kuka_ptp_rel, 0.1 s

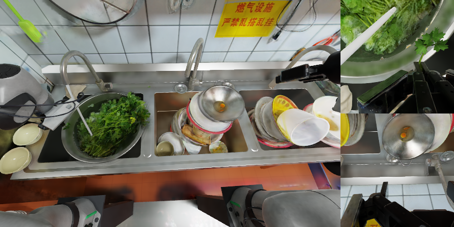R joints -1 -64 -8 -159 -4 127 -5, 353 -404 634, 51 2 -86, -1 100 1, 88. L joints -11 -8 28 -157 30 150 -74, 385 486 330, 1 19 -98, -90 42 7, 5. Camera 74 -3 937, 50 -6 -87, -6 -100 3

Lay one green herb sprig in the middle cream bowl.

L: PTP_REL {A1 0.39, A2 0.02, A3 0.01, A4 0.11, A5 -0.09, A6 0.00, A7 0.51}
L: GRIP(4.9)
